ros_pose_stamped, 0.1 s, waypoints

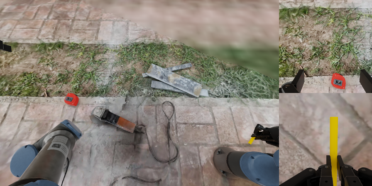R 131 -614 72, 1 -1 -100, -71 -70 0, 12. L 378 538 426, 49 0 -87, 0 -100 0, 87. Camera 72 11 744, 41 2 -91, 3 -100 -1
right_pose: {position: {x: 0.1305, y: -0.6144, z: 0.0718}, orientation: {x: 0.923, y: -0.384, z: 0.003, w: 0.001}}
right_gripper: {position: 0.0117}
left_pose: {position: {x: 0.3777, y: 0.5378, z: 0.4255}, orientation: {x: 0.967, y: 0.000, z: 0.254, w: 0.000}}
left_gripper: {position: 0.0874}

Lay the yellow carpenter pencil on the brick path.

right_pose: {position: {x: 0.0995, y: -0.6697, z: 0.0680}, orientation: {x: 0.940, y: -0.342, z: 0.003, w: 0.001}}
right_gripper: {position: 0.0000}
